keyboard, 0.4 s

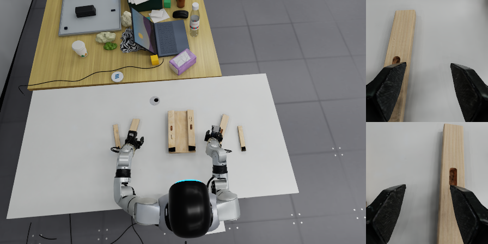R 157 1079 395, 18 69 71, 97 1 -25, 50. L -241 1080 372, 13 69 71, 99 -2 -16, 50. Camera 1132, -1 92 39, 100 1 0

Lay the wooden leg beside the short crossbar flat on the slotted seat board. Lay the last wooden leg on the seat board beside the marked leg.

R> d14 f1 s3 e2 z5 L> a20 f1 s5 e1 z5
